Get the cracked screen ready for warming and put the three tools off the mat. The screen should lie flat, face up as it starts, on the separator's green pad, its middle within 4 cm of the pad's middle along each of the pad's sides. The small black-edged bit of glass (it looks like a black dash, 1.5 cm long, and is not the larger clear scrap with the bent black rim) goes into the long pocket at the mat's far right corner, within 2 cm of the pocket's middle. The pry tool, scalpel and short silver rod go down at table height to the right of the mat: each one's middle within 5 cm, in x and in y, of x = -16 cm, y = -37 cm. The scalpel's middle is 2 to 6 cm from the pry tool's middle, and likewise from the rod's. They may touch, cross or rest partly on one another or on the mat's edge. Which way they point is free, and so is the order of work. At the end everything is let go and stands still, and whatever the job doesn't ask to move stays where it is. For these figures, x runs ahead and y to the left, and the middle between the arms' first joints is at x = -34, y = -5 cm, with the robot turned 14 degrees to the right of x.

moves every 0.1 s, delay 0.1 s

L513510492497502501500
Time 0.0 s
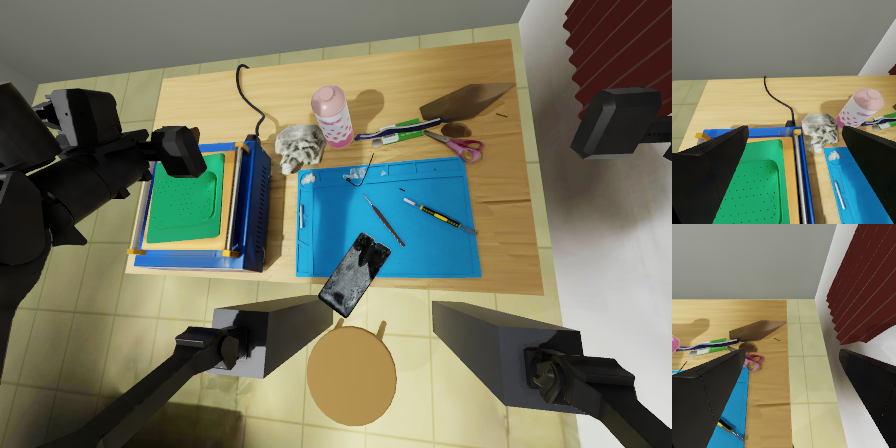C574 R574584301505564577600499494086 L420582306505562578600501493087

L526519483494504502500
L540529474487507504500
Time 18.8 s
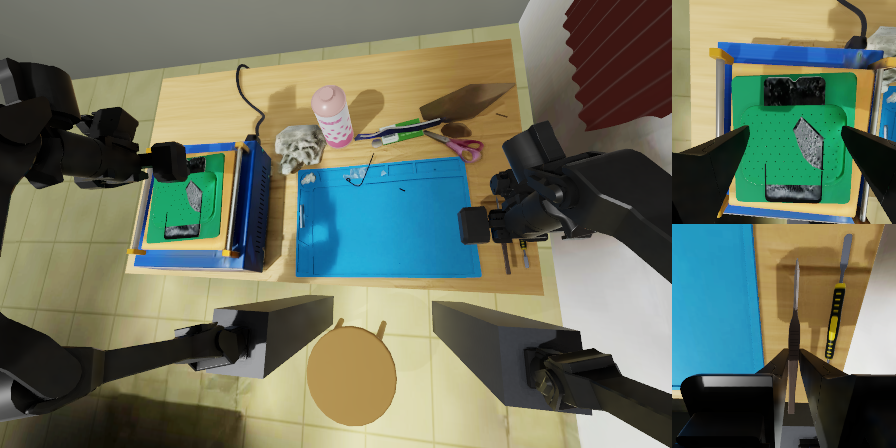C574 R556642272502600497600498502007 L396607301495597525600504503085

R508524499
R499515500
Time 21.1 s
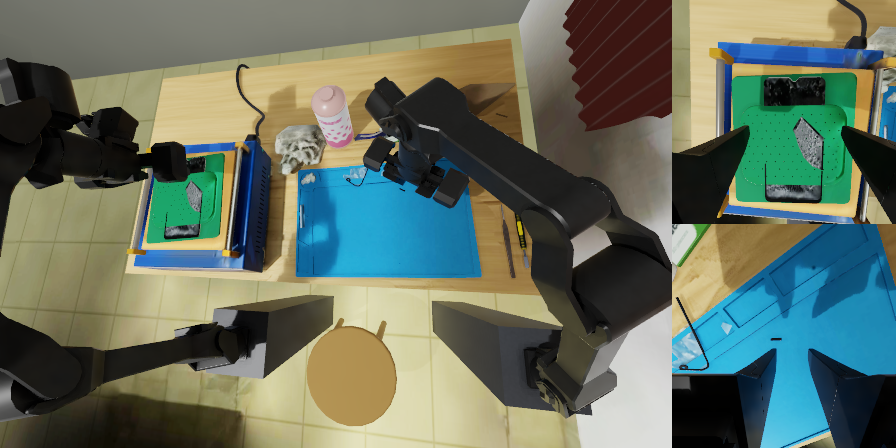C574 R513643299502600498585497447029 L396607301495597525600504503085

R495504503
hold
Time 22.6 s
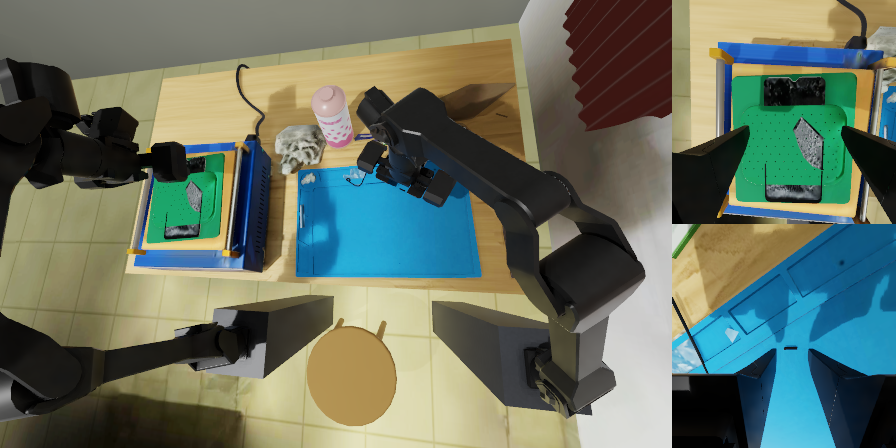C574 R511649300502600497585497448026 L396607301495597525600504503085

R500507501
R500507500
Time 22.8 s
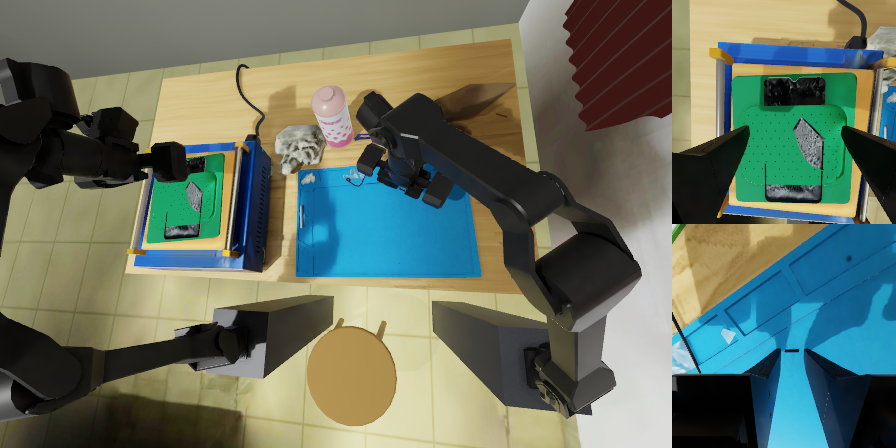C574 R511651300503600497586496448022 L396607301495597525600504503085

R500504500
hold
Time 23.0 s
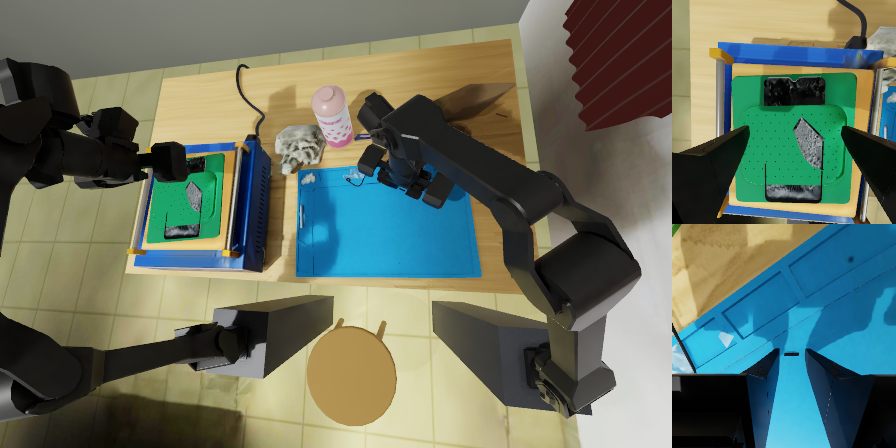C574 R511651300502600498586497448023 L396607301495597525600504503085

hold
hold
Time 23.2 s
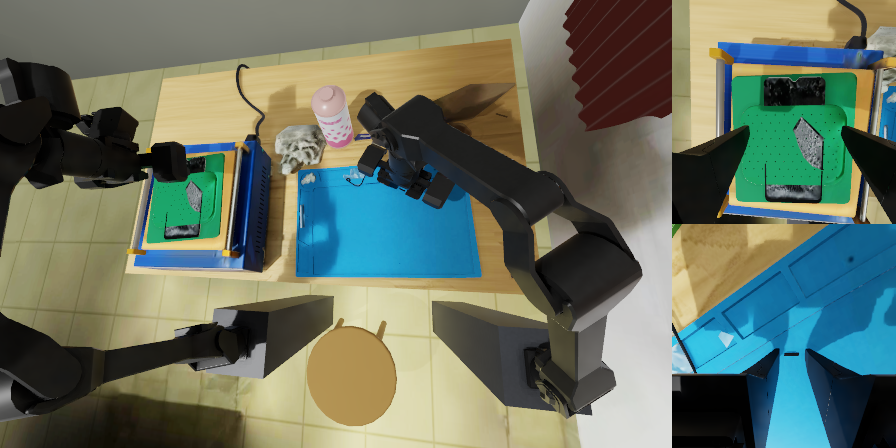C574 R511651300502600498586497448023 L396607301495597525600504503085

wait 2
R500500500
R500500500500500500483
R500500500500500500483
R500500500500500500495
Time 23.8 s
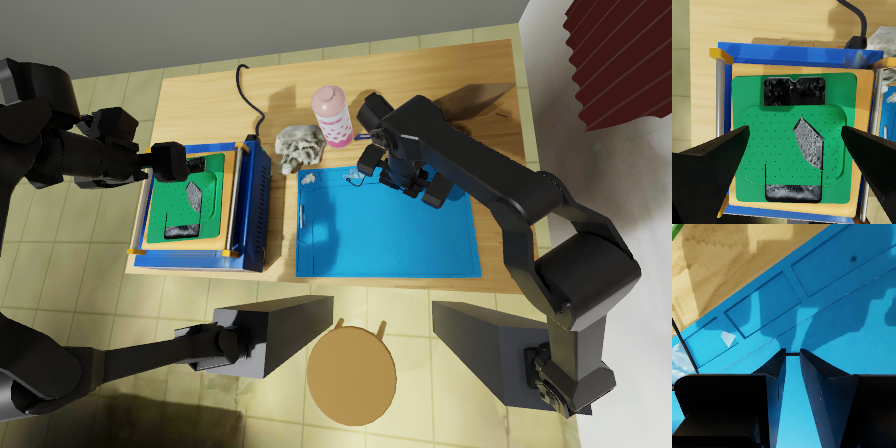C574 R510651300502600498586497448011 L396607301495597525600504503085

hold
hold
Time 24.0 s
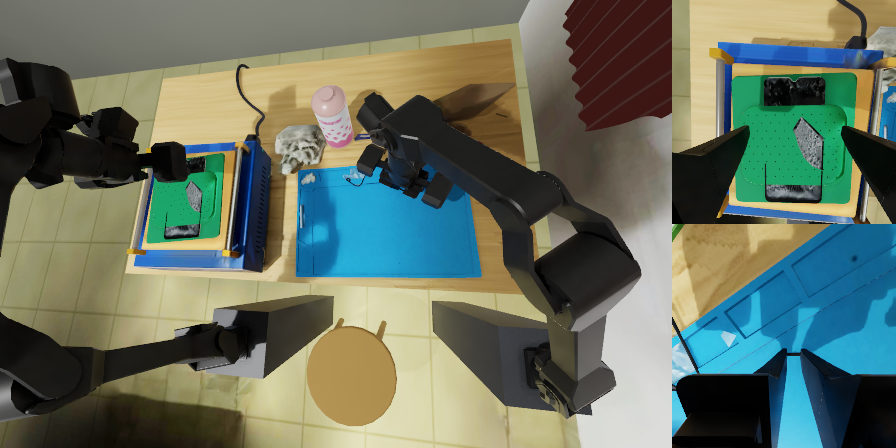C574 R510651300502600498586497448010 L396607301495597525600504503085

hold
R505491502
R509482505
R526483516
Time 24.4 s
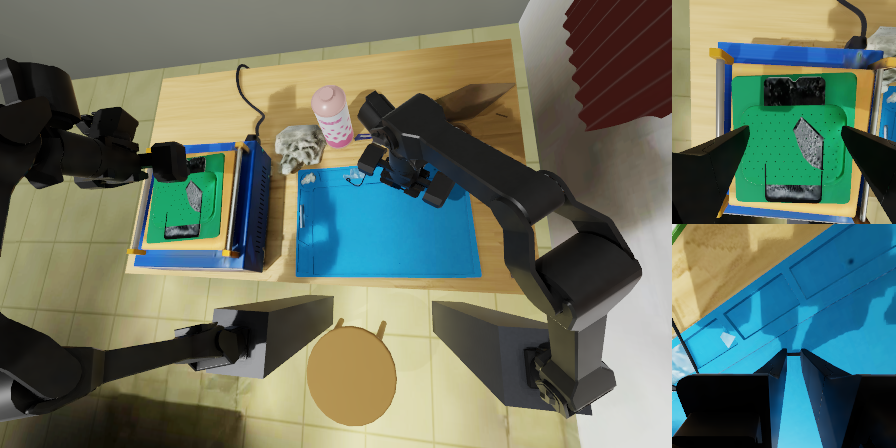C574 R512650301502600497586497448010 L396607301495597525600504503085

R539489526500499500490
R544498528
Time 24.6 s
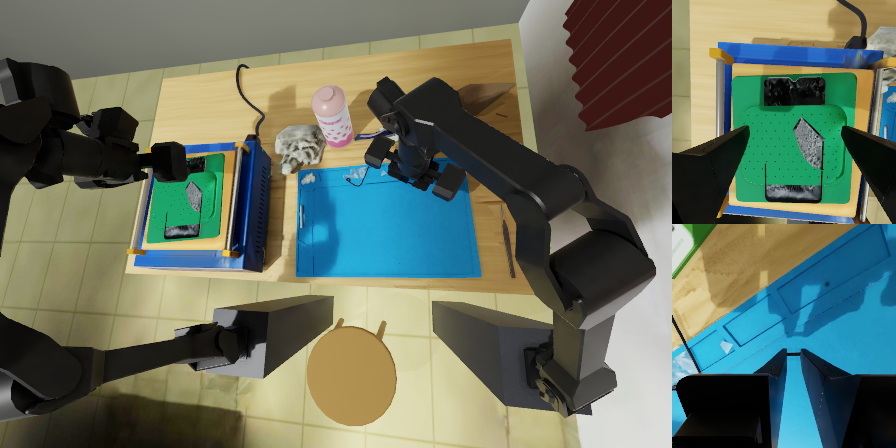C574 R515647302502600497586496448010 L396607301495597525600504503085

R540502526
R524508515
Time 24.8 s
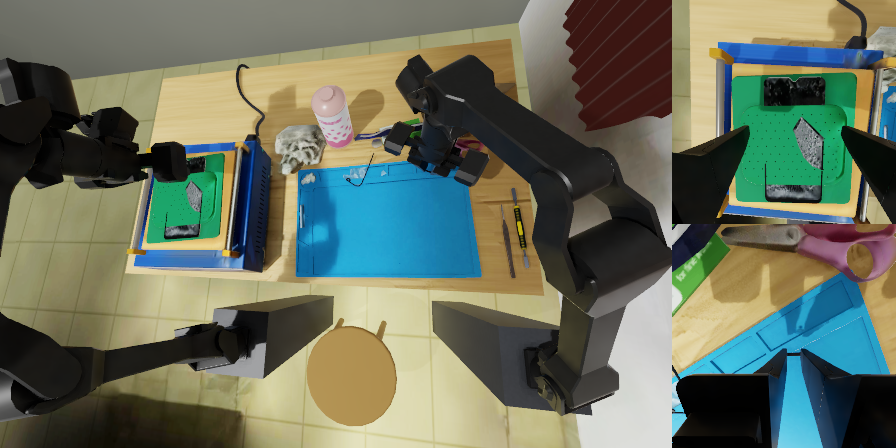C574 R526647309502600496586496449010 L396607301495597525600504503085

R512511509
R502509503
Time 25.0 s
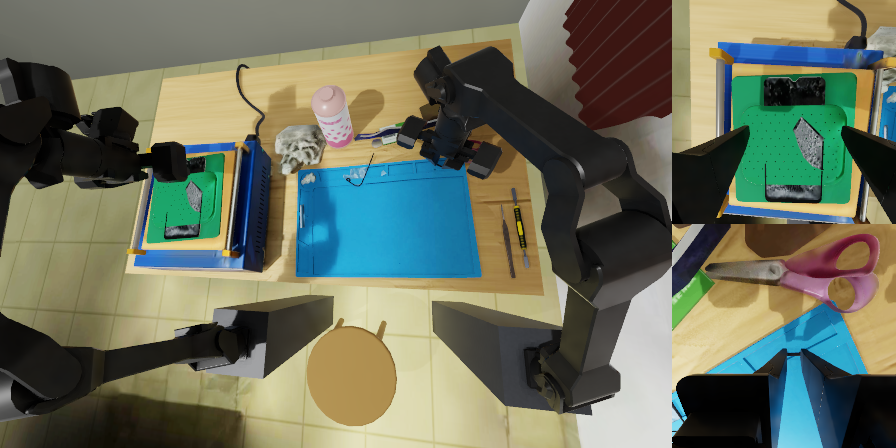C574 R531649312502600496586496449010 L396607301495597525600504503085

R501506502
hold
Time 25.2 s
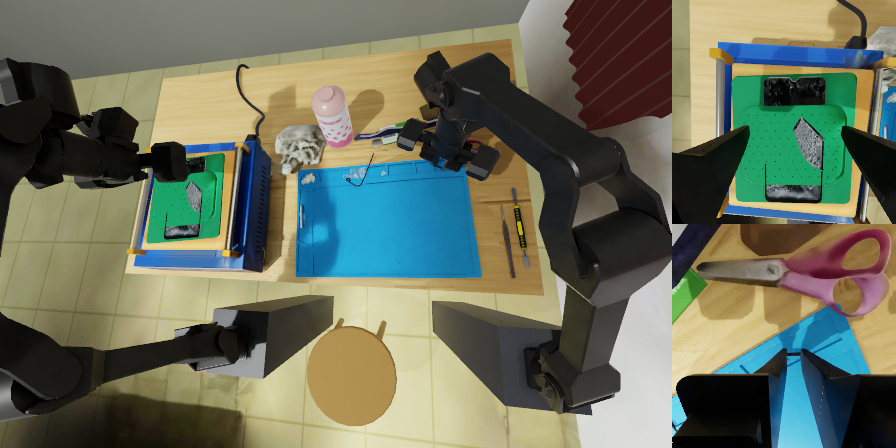C574 R531651312502600496586496449010 L396607301495597525600504503085

hold
R499498500
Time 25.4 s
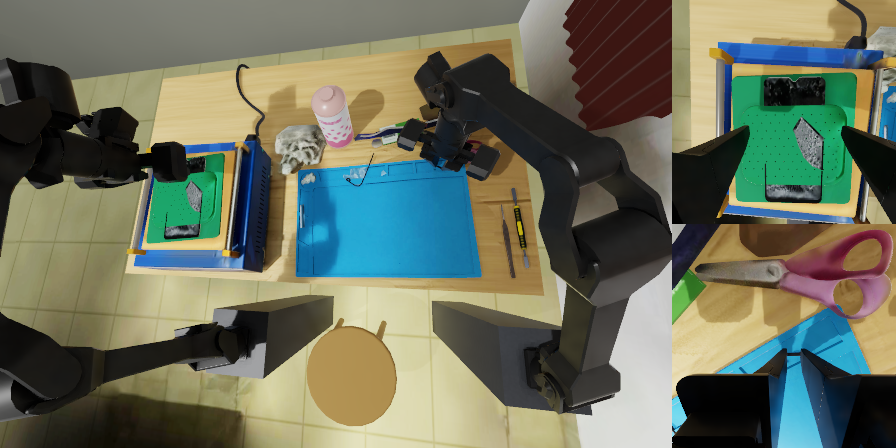C574 R531651312502600496586496449010 L396607301495597525600504503085

R499498500
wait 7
R500500500500500500514
R500500500500500500513
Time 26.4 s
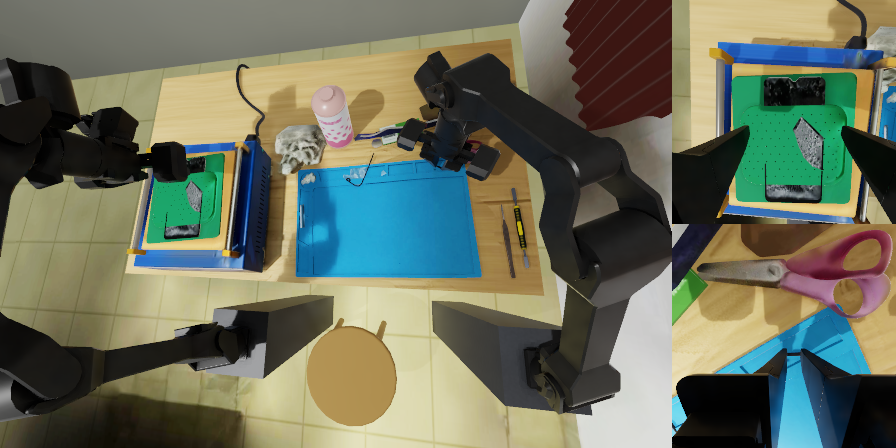C574 R531651312502600496586496449010 L396607301495597525600504503085

R500487500500500500512
R500474500
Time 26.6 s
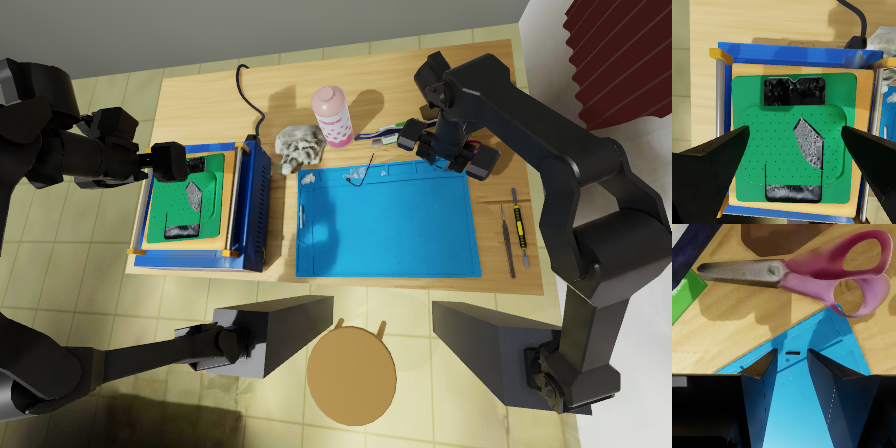C574 R531650313502600497586497449024 L396607301495597525600504503085

R484463495501495501540
R469460490502490501540
